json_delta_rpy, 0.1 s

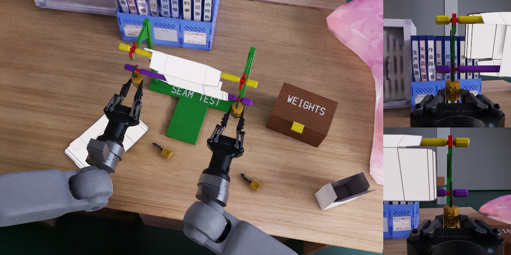R 564 -18 177, 100 -9 -1, -9 -100 1, 27. L 589 250 181, 100 -9 -1, -9 -100 0, 27. Camera 92 -6 1163, 38 8 -92, 21 -98 0

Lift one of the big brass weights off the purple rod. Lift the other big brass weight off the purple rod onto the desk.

{"right": {"position": {"x": -4.2, "y": 0.1, "z": 2.0}, "rotation": {"roll": -0.3, "pitch": -0.3, "yaw": -0.1}, "grip": 0.00}, "left": {"position": {"x": -5.0, "y": 0.3, "z": 0.2}, "grip": 0.00}}
